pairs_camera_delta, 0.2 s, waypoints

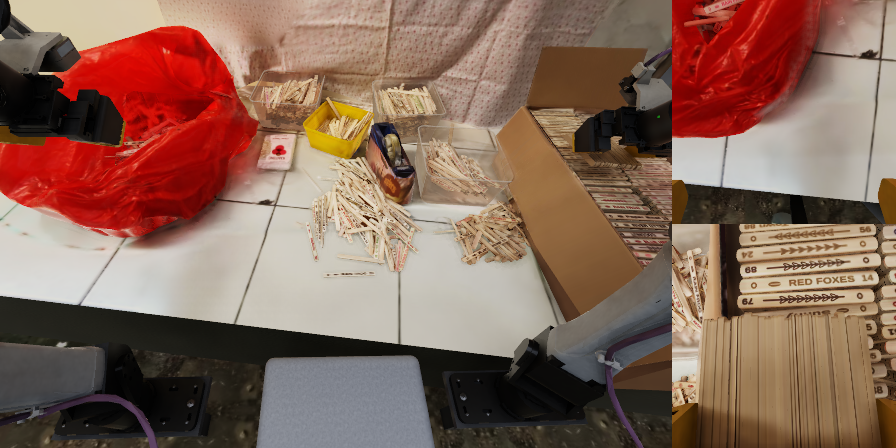R 495 -140 549, -1 12 99, 100 8 0, 85. L -348 -116 396, -2 20 98, 100 1 2, 93. Camera 548, 3 -63 -78

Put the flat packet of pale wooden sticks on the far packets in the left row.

R: position x=+18 y=-10 z=+6 rotation rx=+4.9 ry=-2.0 rz=-2.1 grip=-41 | L: position x=+0 y=+0 z=+0
